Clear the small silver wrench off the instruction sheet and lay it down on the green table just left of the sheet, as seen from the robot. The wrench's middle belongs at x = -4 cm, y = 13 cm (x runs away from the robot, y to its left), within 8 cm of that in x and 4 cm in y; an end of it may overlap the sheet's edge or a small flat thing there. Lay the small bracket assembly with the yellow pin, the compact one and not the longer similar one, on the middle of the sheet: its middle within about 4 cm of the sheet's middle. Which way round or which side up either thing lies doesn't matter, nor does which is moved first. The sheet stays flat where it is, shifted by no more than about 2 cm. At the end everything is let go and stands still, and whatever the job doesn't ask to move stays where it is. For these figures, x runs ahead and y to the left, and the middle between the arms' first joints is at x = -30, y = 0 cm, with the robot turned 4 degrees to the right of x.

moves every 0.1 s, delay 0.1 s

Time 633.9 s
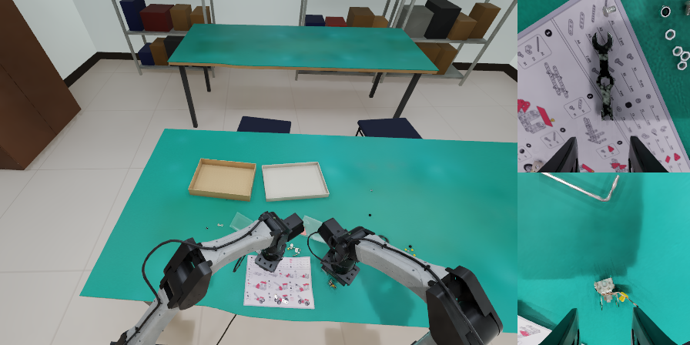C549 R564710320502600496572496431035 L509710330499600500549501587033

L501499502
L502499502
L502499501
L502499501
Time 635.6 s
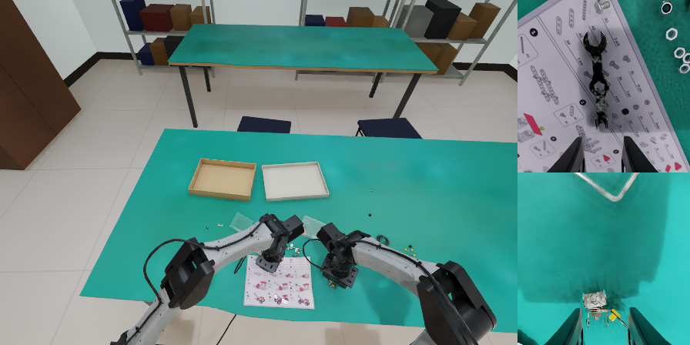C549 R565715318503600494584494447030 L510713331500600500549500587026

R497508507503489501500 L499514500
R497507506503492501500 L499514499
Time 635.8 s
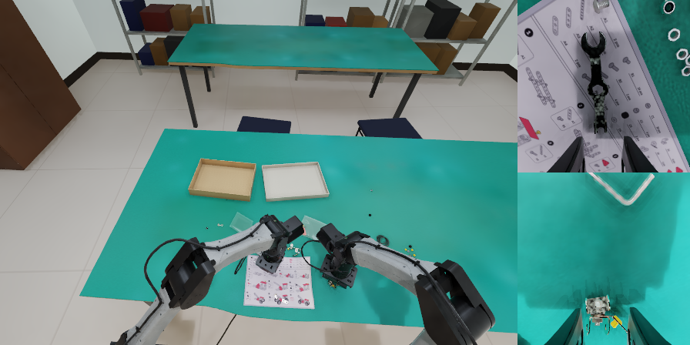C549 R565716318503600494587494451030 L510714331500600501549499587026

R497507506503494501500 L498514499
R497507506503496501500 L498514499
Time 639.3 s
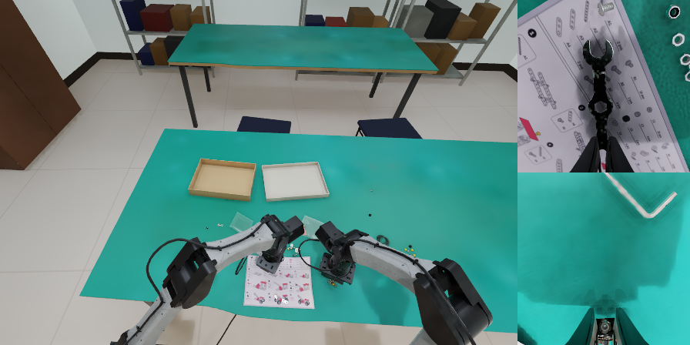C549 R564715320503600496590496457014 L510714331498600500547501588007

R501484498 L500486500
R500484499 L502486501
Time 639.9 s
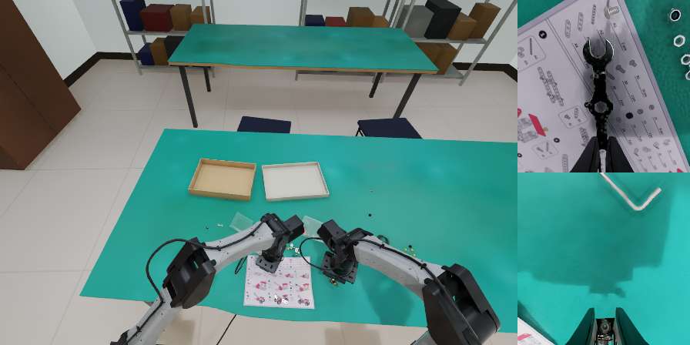C549 R564711320502600497590497457014 L509712331497600499547502588007

L502493501
L501497500
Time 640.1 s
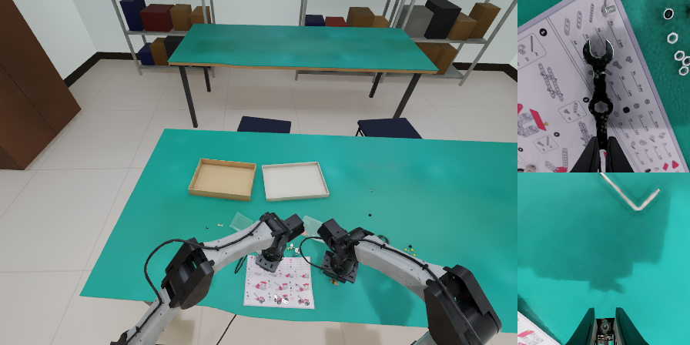C549 R564711320502600497590497457014 L510711331498600500547500588007

hold
hold
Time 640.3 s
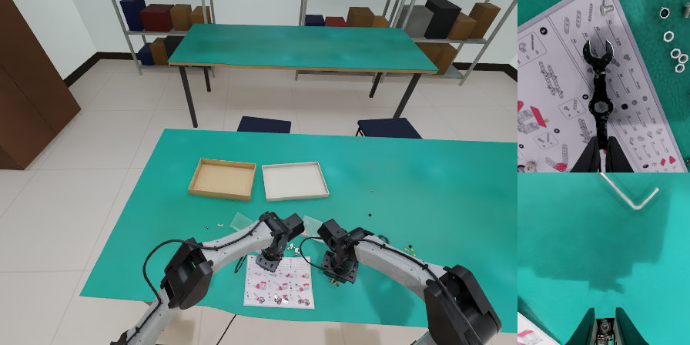C549 R564711320503600497590496457014 L510710331499600501547500588008

hold
R492497500 L494499497500505500500
R484493500 L488498493500509500500
R472489501 L478497488499516500500
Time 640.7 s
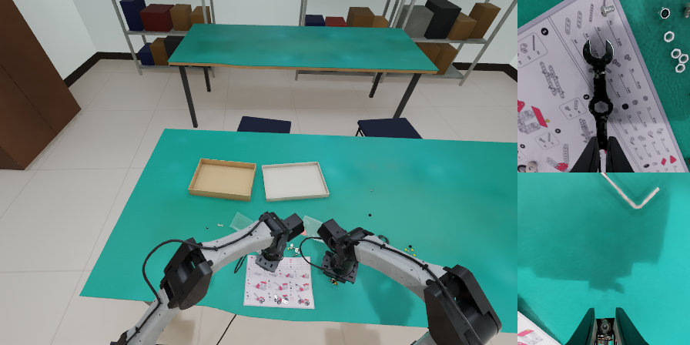C549 R563710320502600497590497457014 L509710330499600501548500588008

R464488501 L474497486500521499500
R462494500498502499500 L473499486500524499500
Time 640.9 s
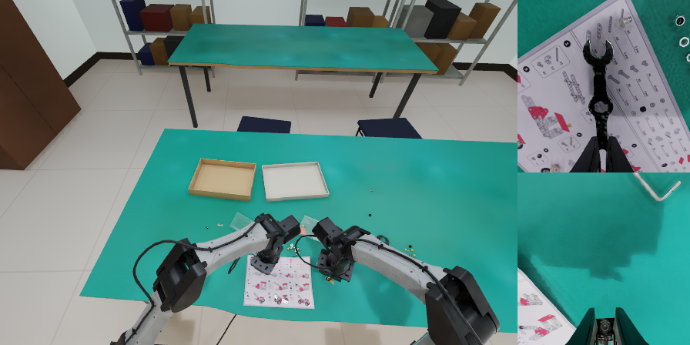C549 R558707321501600500591499458014 L505709327498600500554501584008

R463499497496503497500 L473500488500526498500
R465503496495503497500 L474502490501526498500
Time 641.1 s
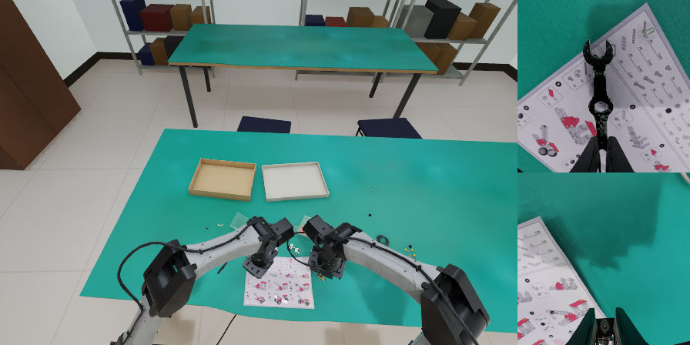C549 R551705322500600501591500459014 L500707325498600500563502577008

R465503497496503497500 L474504490501526498500
R466505497496503497500 L475505490500525499500
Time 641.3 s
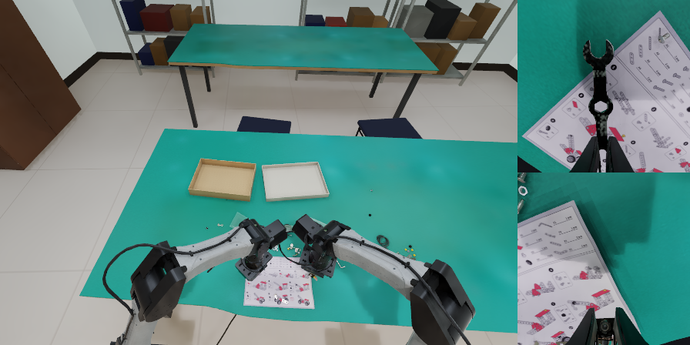C549 R544704322500600500591500459014 L495707323498600500572501569008

R467507497497503497500 L476505490500525499500
R468511497497503497500 L476507491500524499500
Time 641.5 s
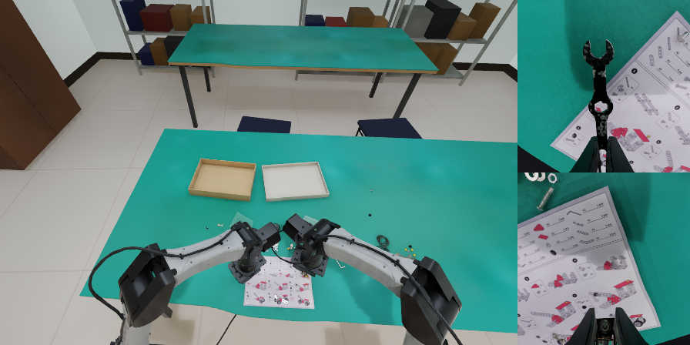C549 R538703323500600500591500459014 L490706321499600500580501560008

R469514497497502497500 L475508490500524499500
R471518498497502497500 L477510491501523499500
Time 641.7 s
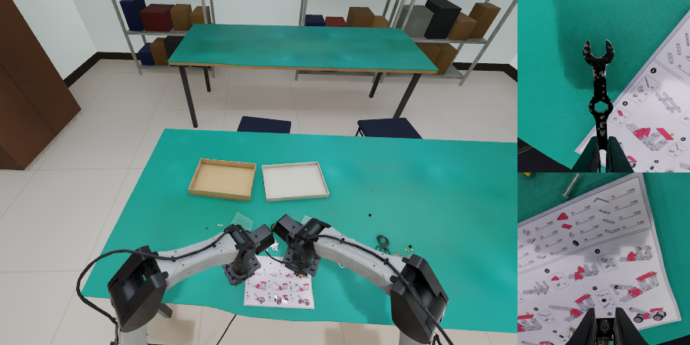C549 R532703323500600500591500458014 L486707319499600500586501551008

R472520498497502497500 L479512491501523498500
R476525498497502497500 L482516493501518498500
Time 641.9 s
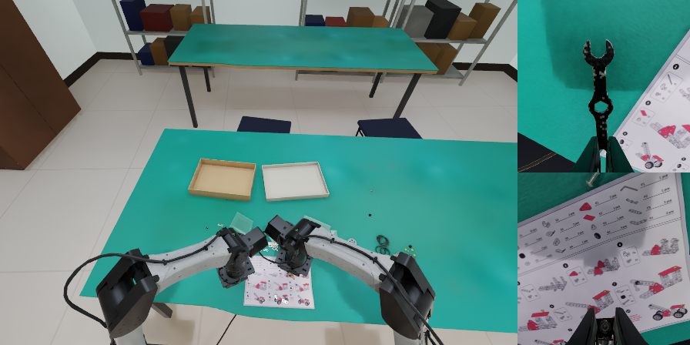C549 R527705323501600500591499458014 L481707317499600500591501542008

R480526498497502497500 L485519496500513499500
R487524498498502497500 L492516500500508499500
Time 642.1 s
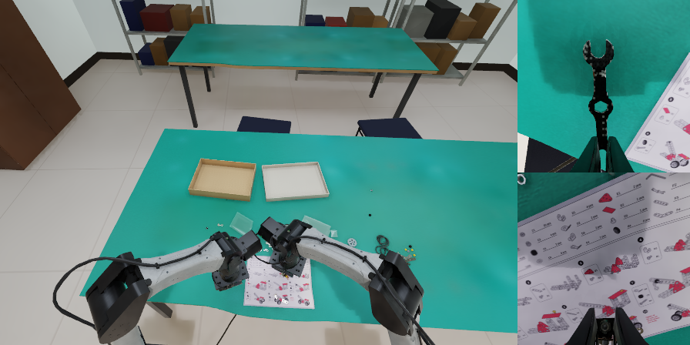C549 R523707323501600499591498458014 L478709315499600500594501534008

R491523499 L496517501501505499500
R493522501 L498516501501503498500
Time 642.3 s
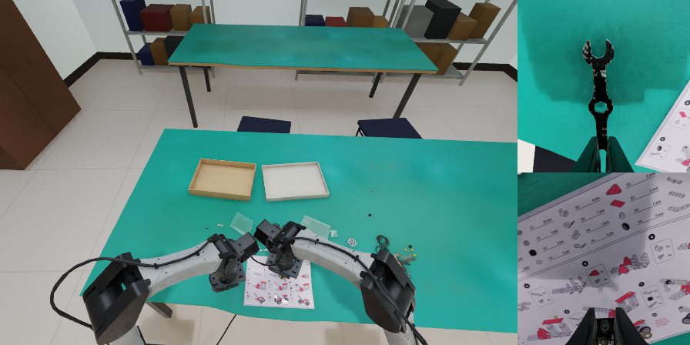C549 R521710323503600498590497457014 L476711315499600499595501531008

R493522502 L498516501
R493523502 L499514502
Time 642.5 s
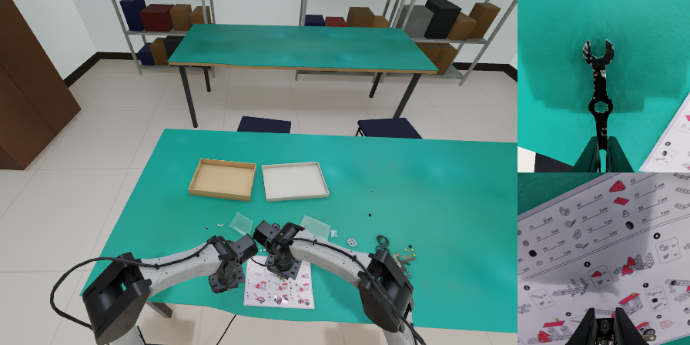C549 R521711323502600498590497457014 L476712314499600500595501530008

R495523501 L500513503
R496523500 L499514502
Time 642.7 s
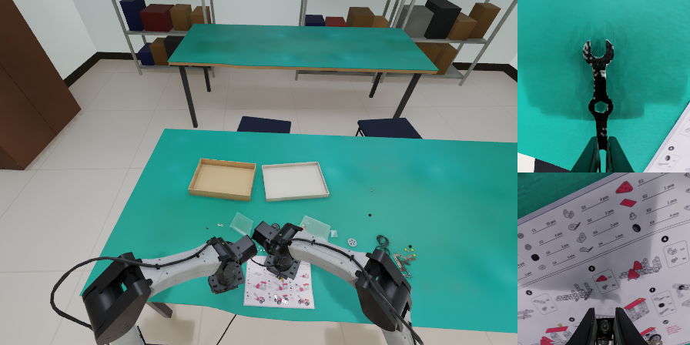C549 R520712323502600498590497456014 L476714314500600500596500529008

R497523499 L499515501
R499524499 L499515501
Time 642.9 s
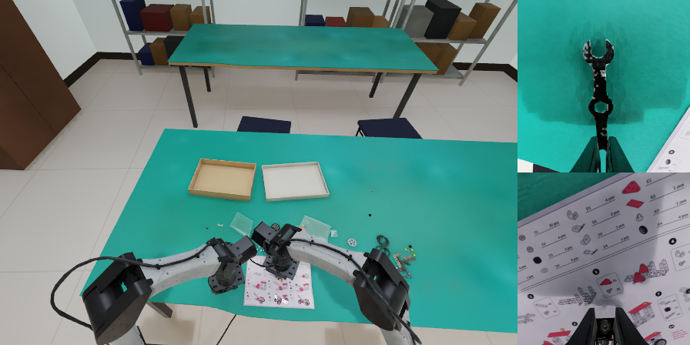C549 R519713324501600499590498456014 L476715314501600501596499529008

R500523497 L499513500
R502521497498500498500 L498512500
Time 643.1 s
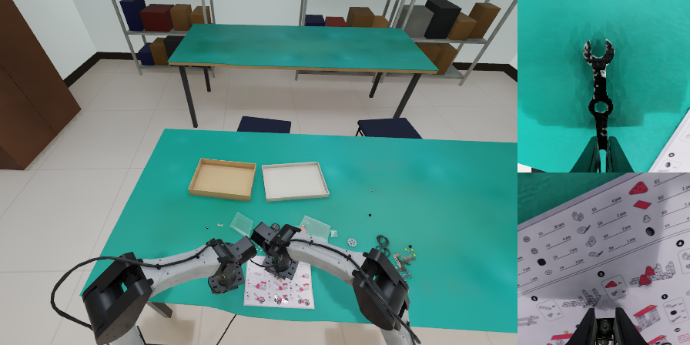C549 R519714324501600499590499456014 L476715315501600501596498529008

R502519497498500498500 L498512499
R502517497498500497500 L497511499
